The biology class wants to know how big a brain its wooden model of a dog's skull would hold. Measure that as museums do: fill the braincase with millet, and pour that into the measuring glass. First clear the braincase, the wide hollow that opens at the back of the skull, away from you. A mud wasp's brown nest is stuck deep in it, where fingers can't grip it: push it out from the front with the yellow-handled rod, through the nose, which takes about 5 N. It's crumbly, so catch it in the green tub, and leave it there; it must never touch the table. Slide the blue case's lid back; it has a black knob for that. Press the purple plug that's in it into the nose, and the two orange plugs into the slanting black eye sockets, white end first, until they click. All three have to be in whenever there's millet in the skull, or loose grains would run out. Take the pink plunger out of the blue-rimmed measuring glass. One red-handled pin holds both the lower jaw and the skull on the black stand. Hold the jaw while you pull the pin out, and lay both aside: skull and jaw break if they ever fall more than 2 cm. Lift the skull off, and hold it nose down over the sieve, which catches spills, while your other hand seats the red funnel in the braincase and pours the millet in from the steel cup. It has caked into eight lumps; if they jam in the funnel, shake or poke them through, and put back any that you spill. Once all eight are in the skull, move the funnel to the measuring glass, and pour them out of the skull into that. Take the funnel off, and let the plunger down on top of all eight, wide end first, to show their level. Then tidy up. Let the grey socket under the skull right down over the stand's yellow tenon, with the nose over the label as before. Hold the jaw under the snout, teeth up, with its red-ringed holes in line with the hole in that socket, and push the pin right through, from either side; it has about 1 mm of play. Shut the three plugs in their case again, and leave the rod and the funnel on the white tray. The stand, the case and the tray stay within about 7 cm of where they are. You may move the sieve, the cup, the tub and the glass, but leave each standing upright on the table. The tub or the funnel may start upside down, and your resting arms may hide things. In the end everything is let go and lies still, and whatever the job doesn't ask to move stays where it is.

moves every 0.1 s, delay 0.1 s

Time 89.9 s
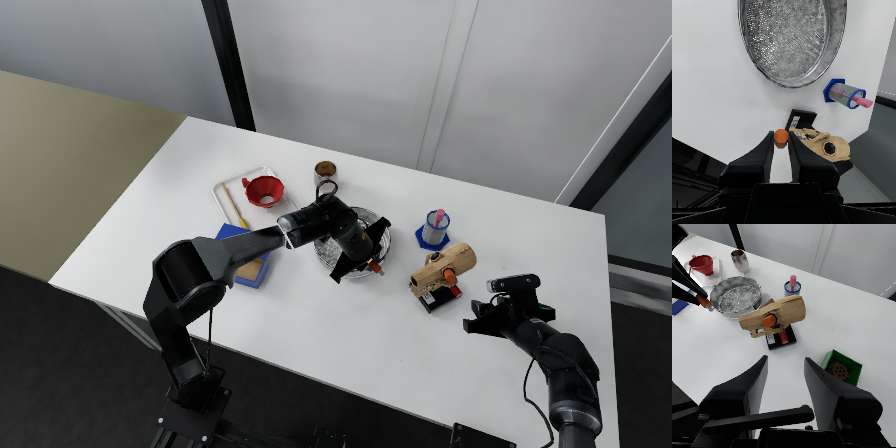C554 R578678330487570570599504514044 L523691357537592510567466567017

R504501494506495499500 L527483516512500501490
R500501497503497500500 L526486515512499501490
R498501499 L526489515513499502490
R499502499 L528489515513499501490
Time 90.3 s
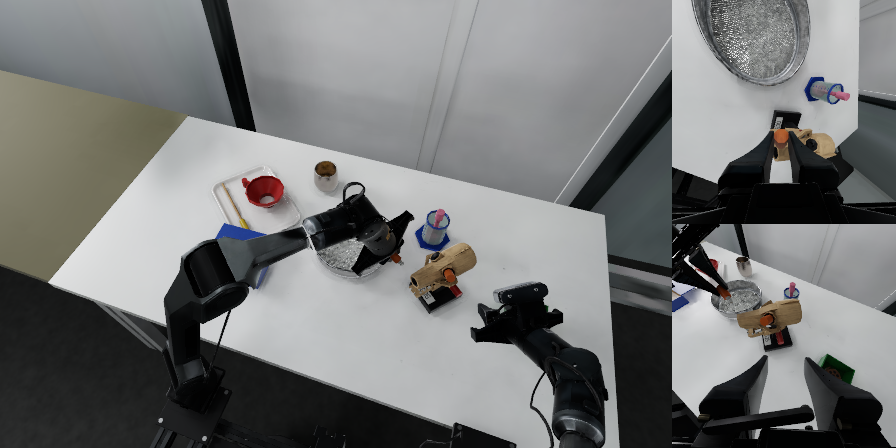C554 R580678329486565574598500519044 L534688362535591522568459561017

R499502499 L524489514512499501490
R499502499 L515489511509499500490
R499502499 L512490510508499500490
L512490510507499500490
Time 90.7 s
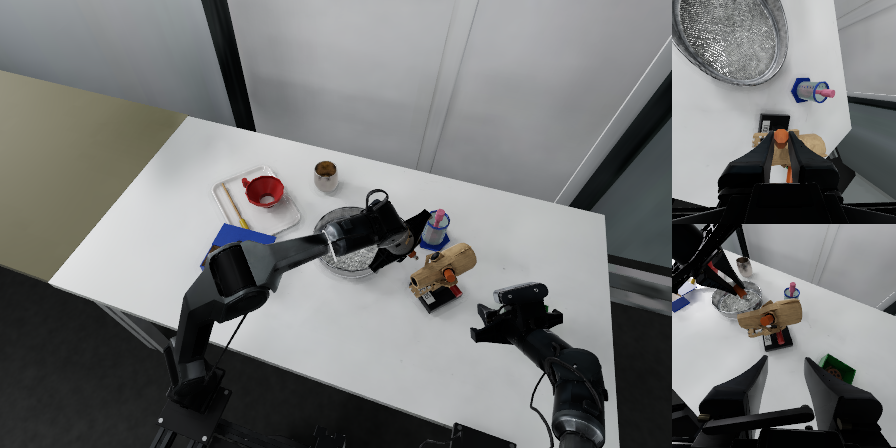C554 R580678329486565574598501519044 L542688365534589531569454556017

L512490509507499500490
L510491508506499500490
L508491507506499500490
L508490507505499500490
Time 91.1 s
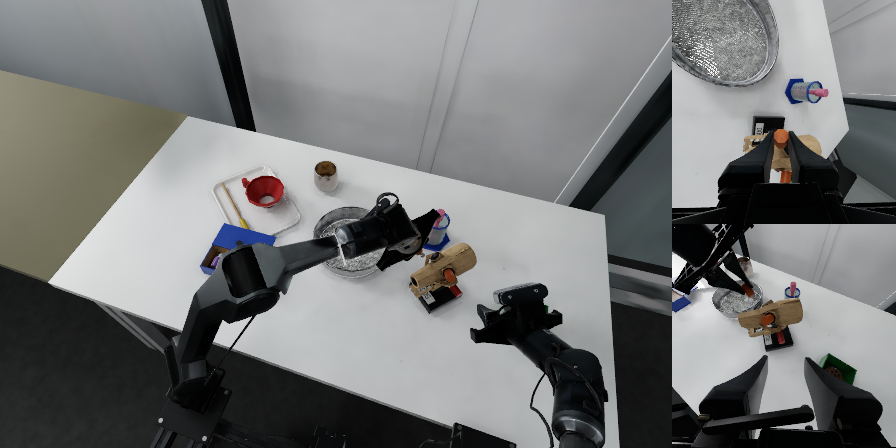C554 R580678328485565574598501519044 L546688366533587536570452553017

L508490507505499499490
L507490507505499499490
L504490506505499499490
L502490505504499499490
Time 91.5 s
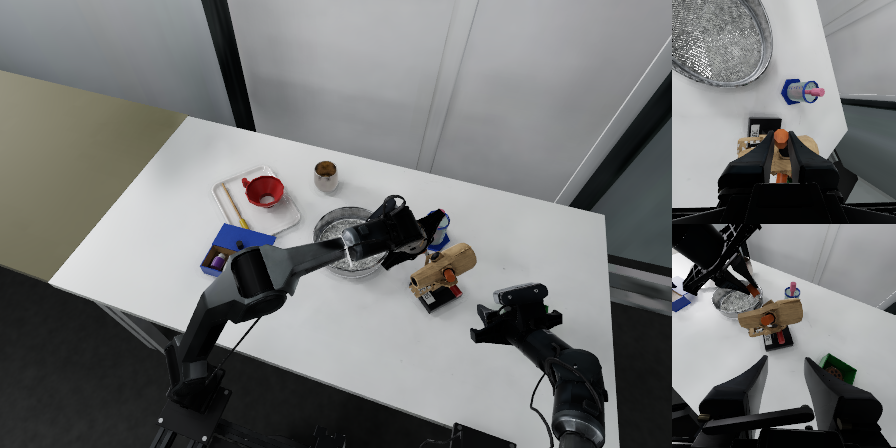C554 R580678328485565574598501519044 L548688367533586538570451551017

L501490504503499499490
L501490504
L500490504
L500490503
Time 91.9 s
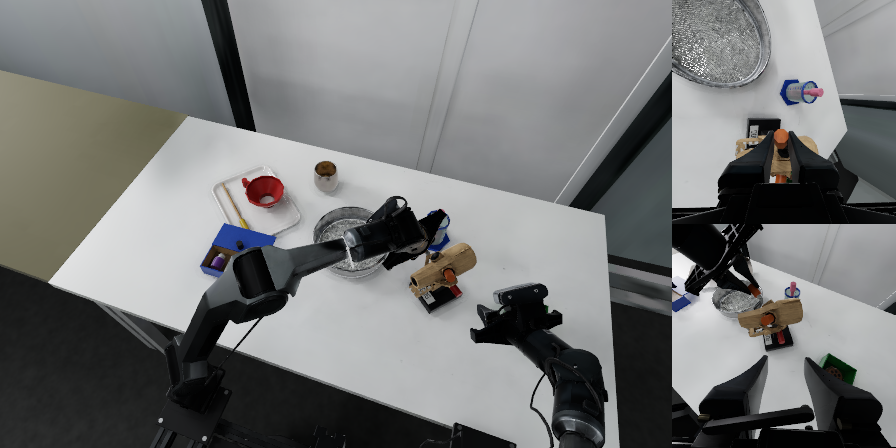C554 R580678328485565574598501519044 L549688368532586539570450551017

L500491503
L500493502
L500495501
L500497500
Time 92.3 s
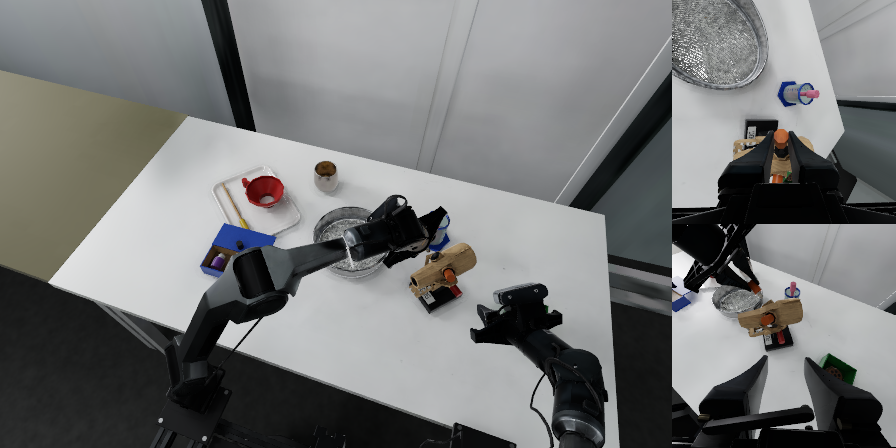C554 R580678328485565574598501519044 L549687369533585541570449550017

L500498500
L500498500
L500498500
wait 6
L505503497
L510506494
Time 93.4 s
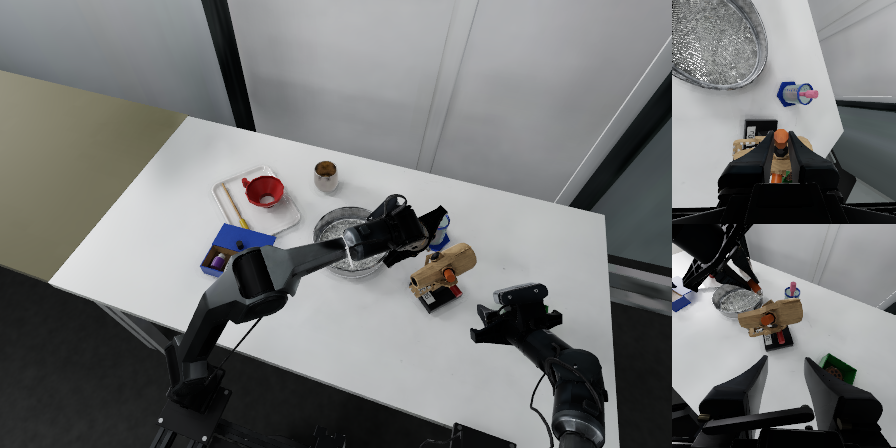C554 R580678328485565574598501519044 L549686369533585541569449550017

L511508493
L510513494
L508515496
L507514497
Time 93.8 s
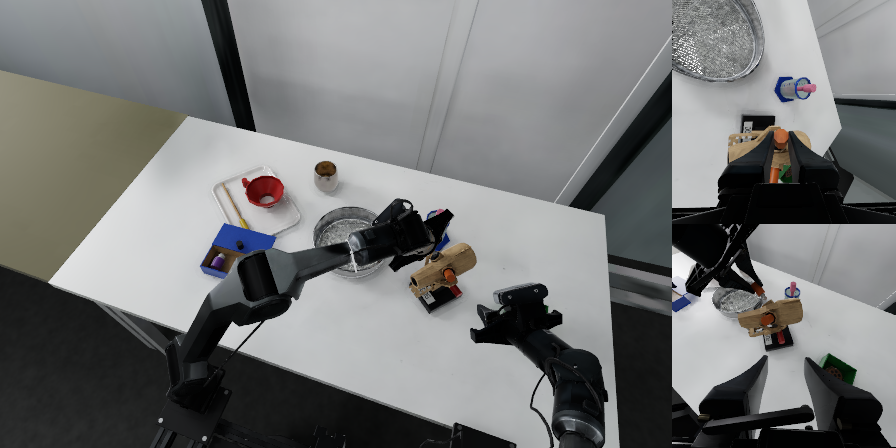C554 R580678328485565574598501519044 L552686366534584542569447550017

L504511498
L504510498
L506511498
L505511498
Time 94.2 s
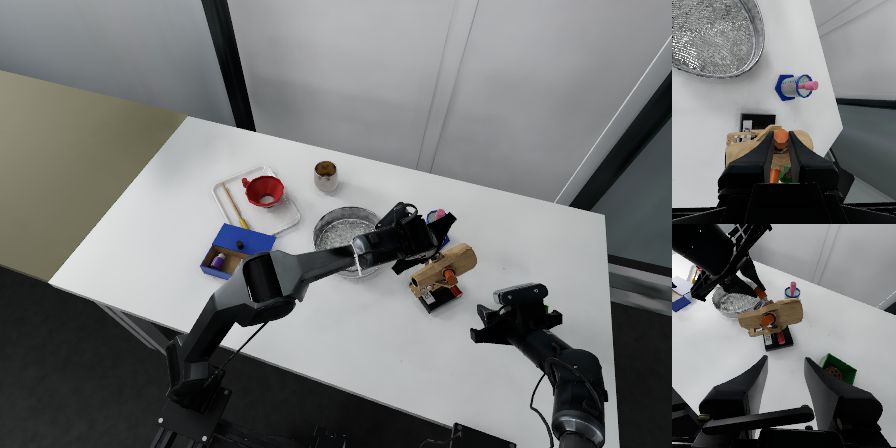C554 R580678328485565574598501519044 L554688366534584542569448550017

L506512497
L508513496
L509513496
L509512496
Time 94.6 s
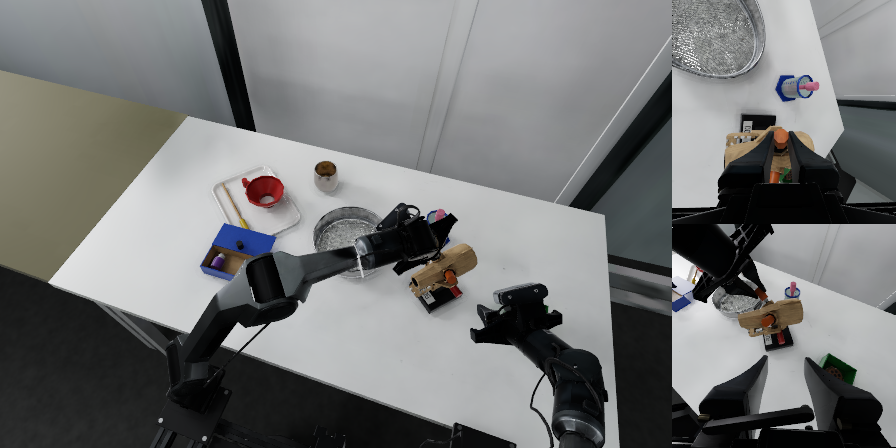C554 R580678328485565574598501519044 L554688366532585543569448551017

L508511495
L508511495
L508511495
L508511495
L508511495
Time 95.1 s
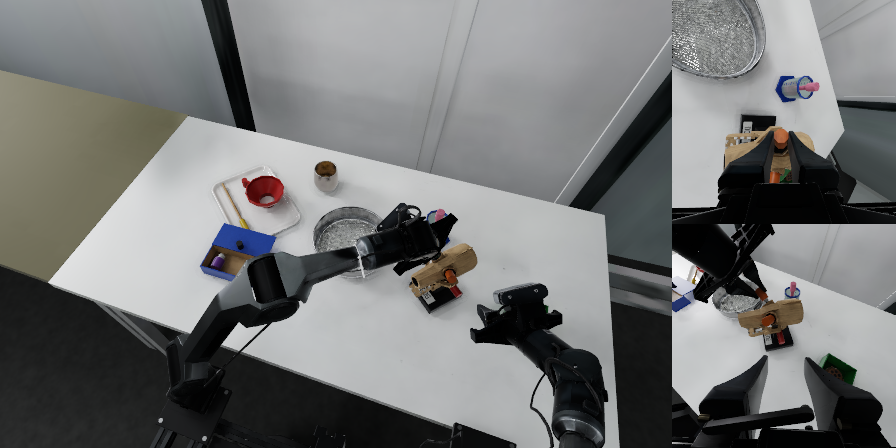C554 R580678328485565574598501519044 L554688366532585543569448551017

L507510495
L505506496
hold
hold
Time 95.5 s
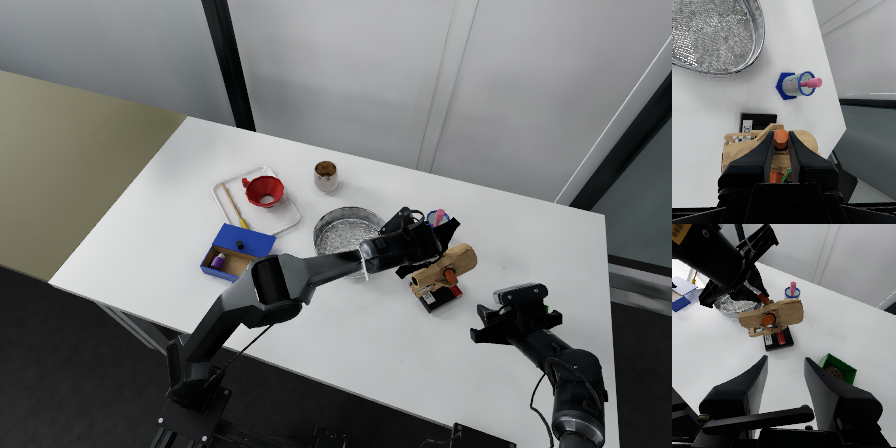C554 R580678328485565574598501519044 L555691365532585543570448550017

hold
L501501500499500500517
L501501500499500500517
L500501500500499500511
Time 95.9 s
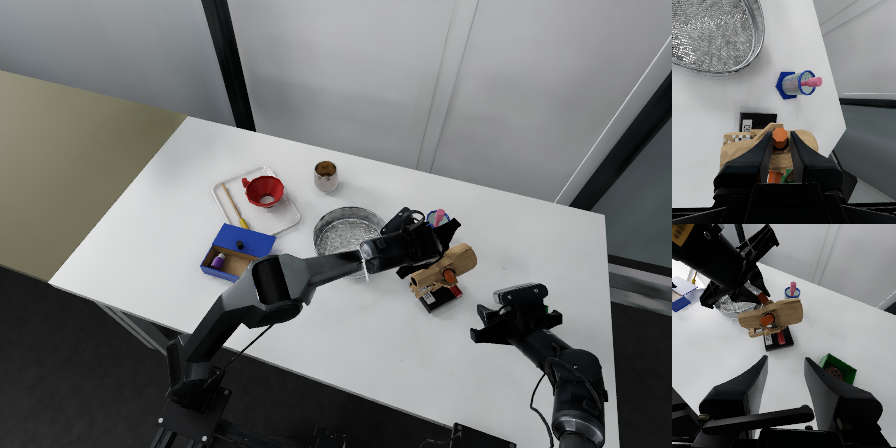C554 R580678328485565574598501519044 L556692364533585541570449550027

L495495503
L493492506
L494493505
L494493505
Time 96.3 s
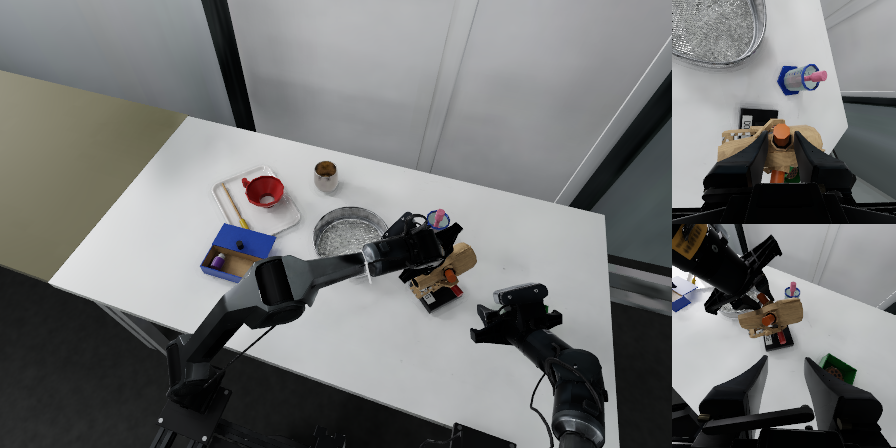C554 R580678328485565574598501519044 L557693363533585541569449551033

L494495504
L496496502
L498498501
hold
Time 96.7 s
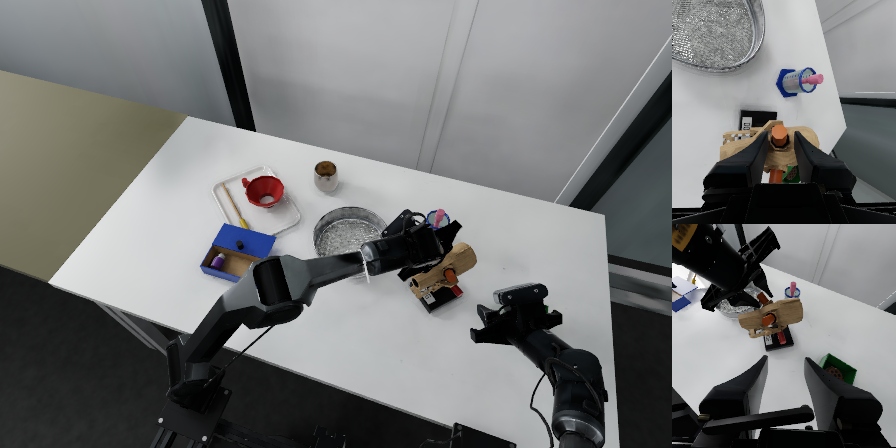C554 R580678328485565574598501519044 L556692364533585542569448550033

hold
hold
hold
L494489497
L488478493
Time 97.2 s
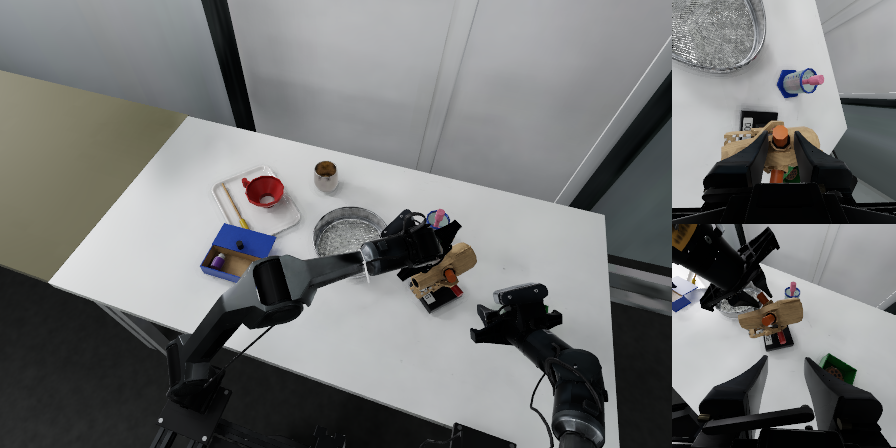C554 R580678328485565574598501519044 L556691364532585542569449550033

L475477492500502502500
L465482492499504504500
L465491493499506505500
R498497508500501500500 L463503497499507506500
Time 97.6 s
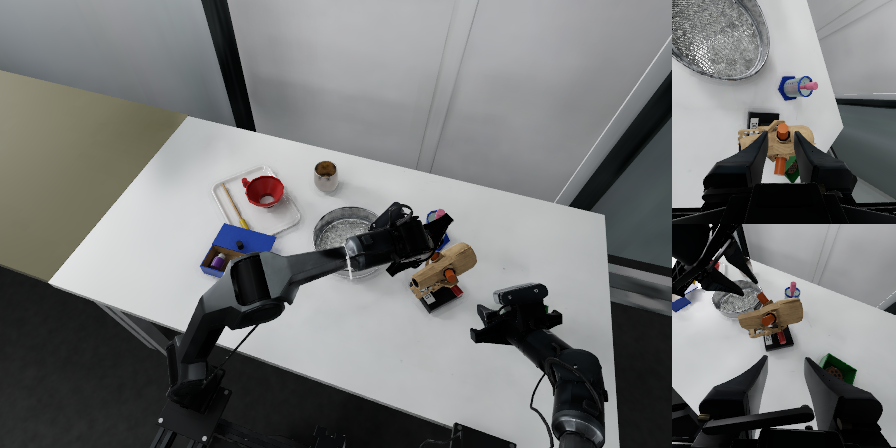C554 R580678328485565574598501519044 L548683362532585542571449549033

R496495516500503500500 L463511500499508506500
R494492522500505500500 L462515501499510506500
R499492518500505498500 L474512501500508503500
R499490523500506498500 L474510501500508503500
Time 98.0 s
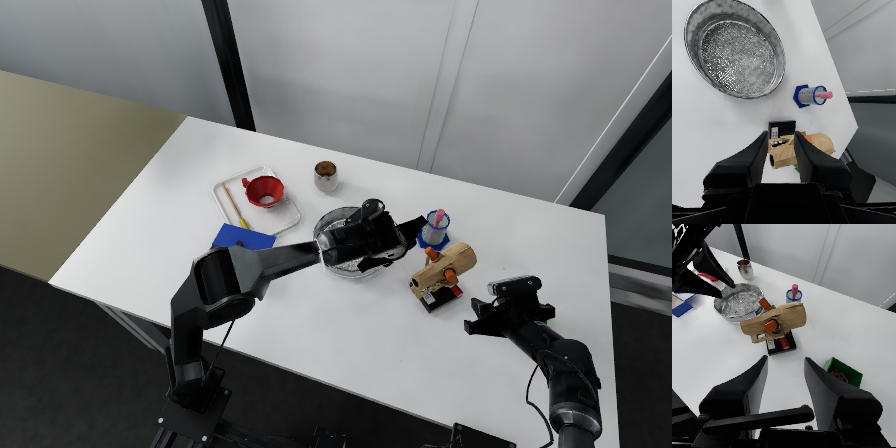C554 R577677332485566574599503517044 L534685363528588540578455544033

R497487530500506498500 L471511501500508503500
R495484537500508498500 L464513501499510505500
R498487529501507498500 L474511501499507503500
R498487530502507498500 L474511500499508503500
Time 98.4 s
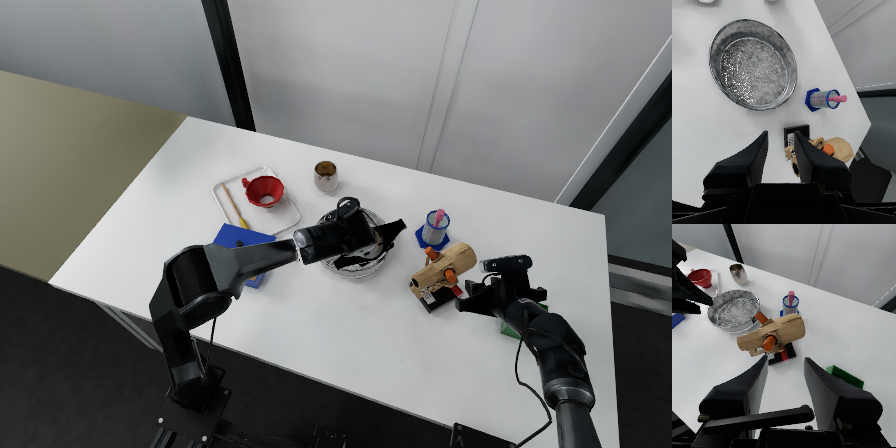C554 R575675341490568573599504510044 L523688364526589537583460538033

R496486534502507497500 L471511501499508504500
R493483540502508498500 L464513501499509505500
R497485531502506498500 L474511501500507503500
R497487531503506498500 L474511501500508503500
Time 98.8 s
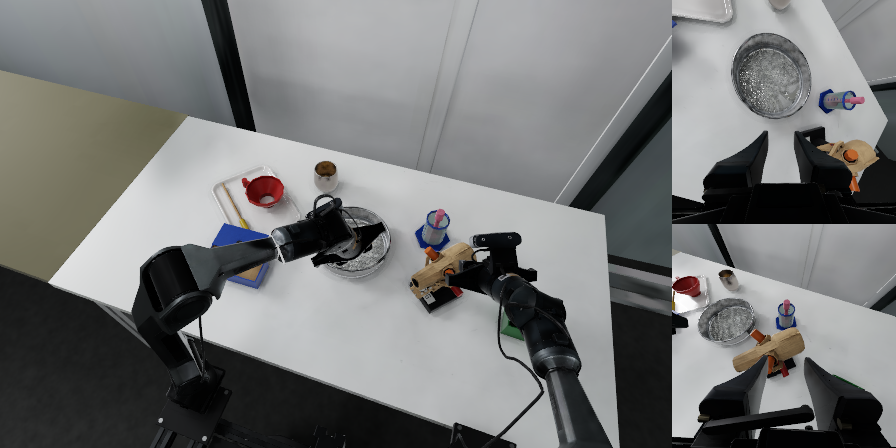C554 R573673350496569572600503503044 L511690365523591535588465532033

R494489535503506498500 L470511501500509503500
R492488541503508498500 L463513502499509505500
R494489533503506498500 L474510501499507503500
R495493532503506499500 L474511501500507503500
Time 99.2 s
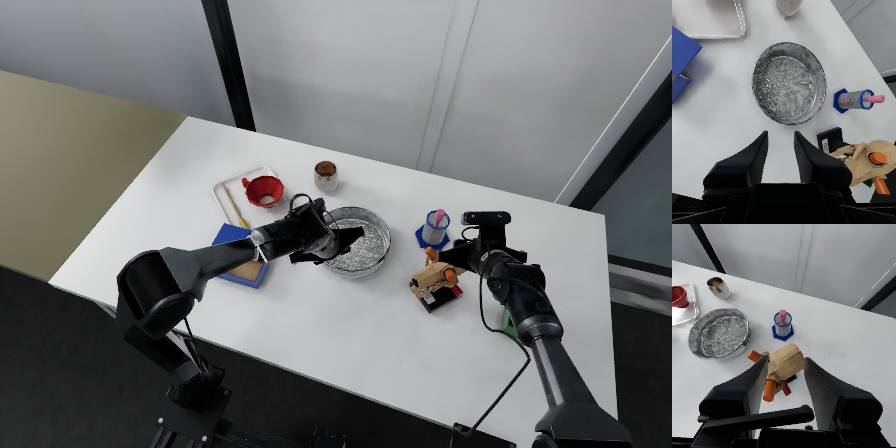C554 R572671361502570572600502495044 L500693366521592533592470525033

R493498534502505499500 L470511501500508503500
R492501539502507499500 L463513502500509504500
R493499530502505498500 L474511501499507503500
R494503528502505498500 L474511501500507503500
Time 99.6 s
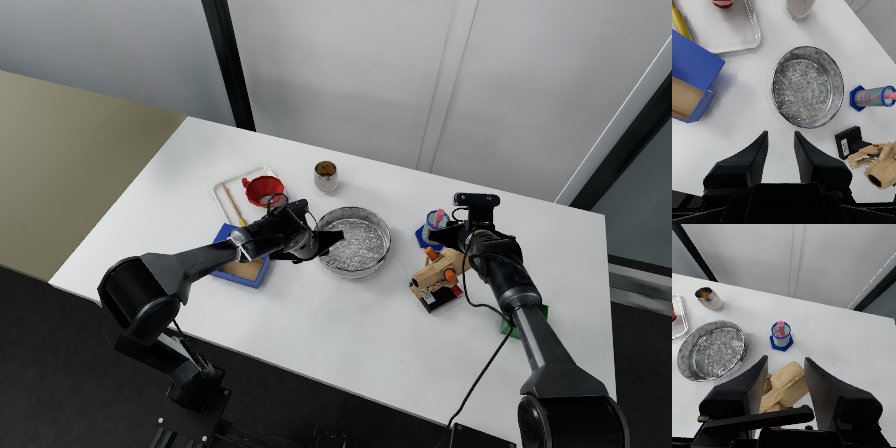C554 R571673371508570571599502486044 L488696367518593531595476518033

R494508530501505498500 L470511502500508504500
R493513534501505499500 L463513502500509505500
R494509525502504499500 L474510501500507503500
R495512523502503499500 L474510501500507503500
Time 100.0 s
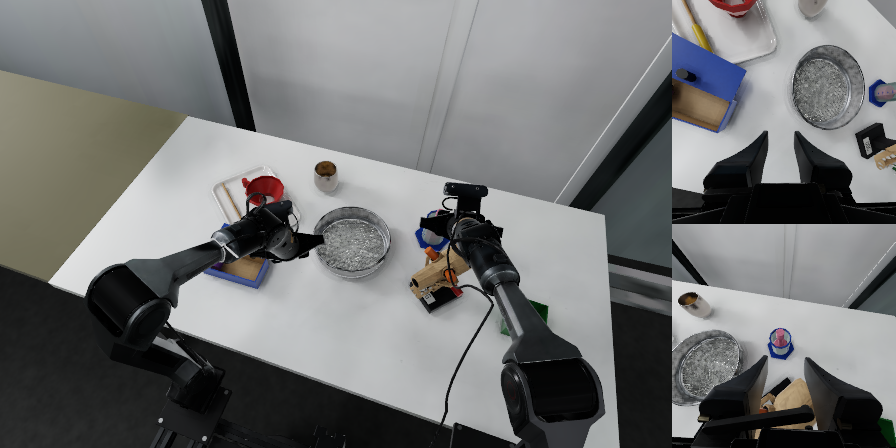C554 R570678380514571569598501480044 L477699368515594530598482510033

R495515524503504499500 L470511502500508503500
R494520528503504499500 L463513503500509504500
R494513522503502499500 L473510502500507503500
R494510519504501499500 L474510502500507503500
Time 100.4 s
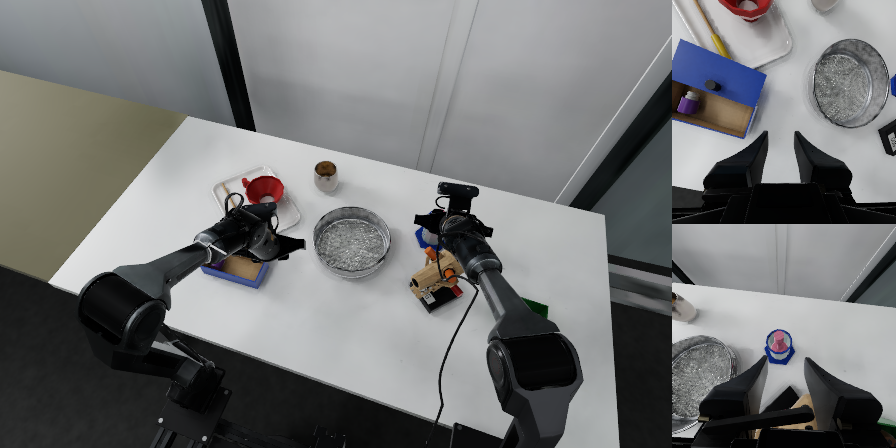C554 R570687386519572567596500473044 L466702369512595528599487502033

R493508519504500499500 L470511503501507503500
R493511520504501499500 L463513503501509504500
R493507516504500499500 L473510502500507503500
R493499512504498499500 L473509503500507503500
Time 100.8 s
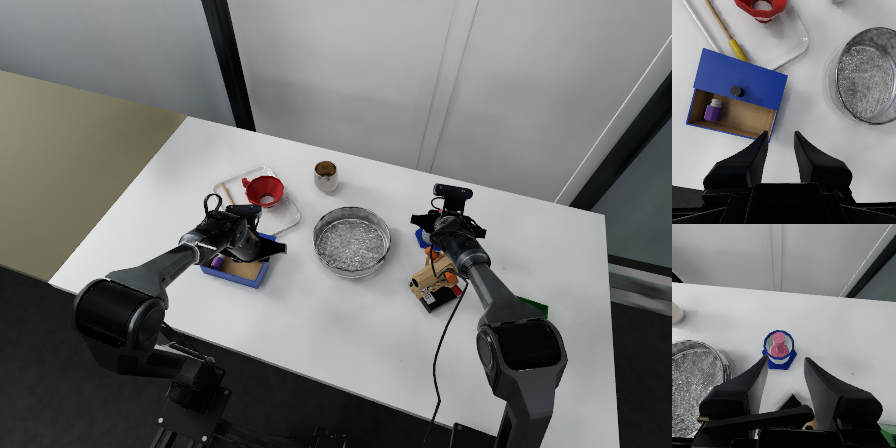C554 R571693390522572566595499469044 L454705370509596527600492495033

R493492509505497499500 L469510504501507504500
R492490508505497500500 L463513503501508505500
R493490507504497500500 L473512502500507503500
R493491506504497499500 L473512503500507503500
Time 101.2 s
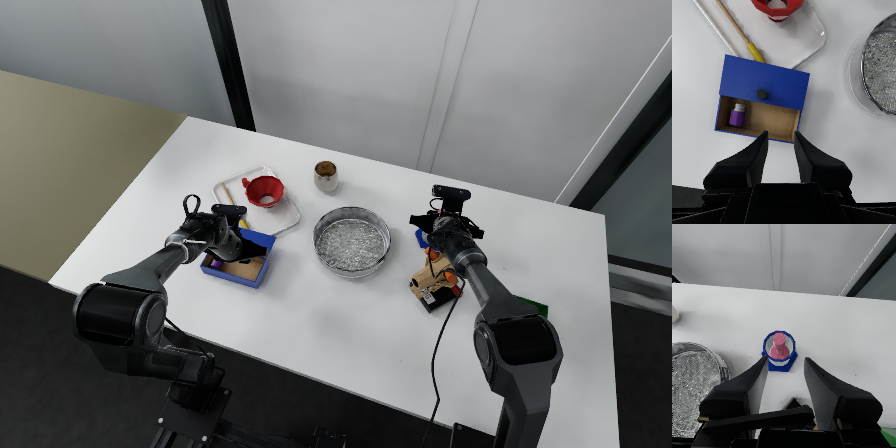C554 R570694391522572566595500469044 L443707372506596527599497487033

R494492505503498499500 L471513503500507504500
R496494504 L469514502500507504500
R498496502 L473513502499506503500
L484511501499504502500
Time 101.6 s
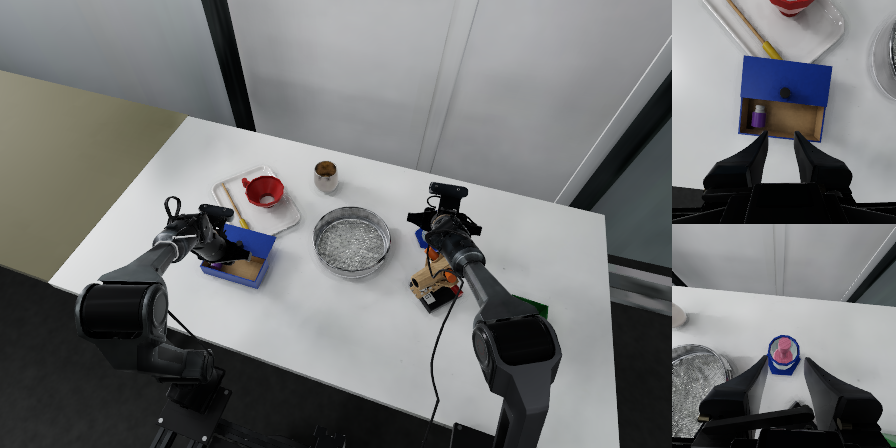C554 R569693392521570569596500471044 L433709373503596527598502479033

L488510501499503501500
L488509502500502501500
L488509501
L490508501500502501500
